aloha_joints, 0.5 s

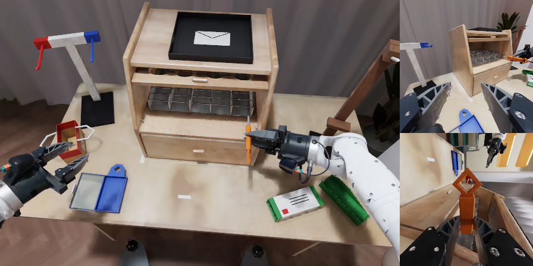R joints -49 -30 34 -75 -50 -56 -19, 496 -157 204, 31 92 -25, 3 26 97, 24. L joints 121 -59 -127 -121 -32 25 -47, 392 295 253, 82 -52 -26, -54 -84 0, 60. Camera 83 -40 821, 56 3 -83, 5 -100 0
[2.111, -1.032, -2.218, -2.112, -0.561, 0.430, -0.818, 0.69, -0.851, -0.532, 0.589, -1.313, -0.876, -0.970, -0.335, 0.27]

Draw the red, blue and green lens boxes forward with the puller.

[2.111, -1.032, -2.218, -2.112, -0.561, 0.430, -0.818, 0.68, -0.673, -0.440, 0.520, -1.548, -0.668, -0.900, 0.236, 0.00]
